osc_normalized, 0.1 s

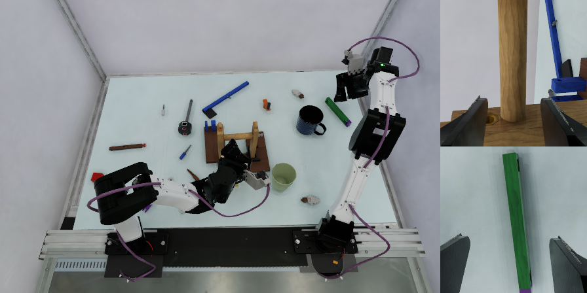R 531 -451 97, 54 24 -81, 31 -95 -7, 55. L 277 -19 157, 88 -45 -15, -17 -1 -98, 37. Camera -185 7 961, 50 2 -87, 0 -100 -3

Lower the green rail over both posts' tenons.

[0.010, 0.001, -0.019, -0.017, 0.000, 0.024, -0.29, 0.000, 0.000, 0.000, 0.000, 0.000, 0.000, 0.15]
